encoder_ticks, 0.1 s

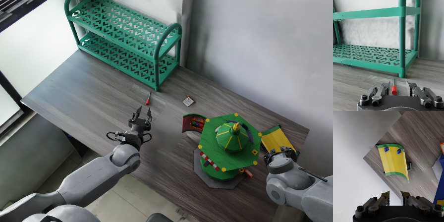R joints 52 68 -113 110 -65 15 -46, 574 -69 218, 69 6 -72, -58 65 -49, 22. L joints 72 -50 -17 -90 -43 -3 -33, 525 460 85, 88 37 -30, 38 -93 -4, 35. Camera 62 53 1073, 43 28 -86, 54 -84 0
2642,2821,768,3298,1305,2218,1527,22,2864,1481,1860,1021,1564,2019,1669,35

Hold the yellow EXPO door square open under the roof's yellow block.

2606,2835,751,3272,1274,2199,1528,23,2842,1458,1862,1075,1569,2009,1698,34
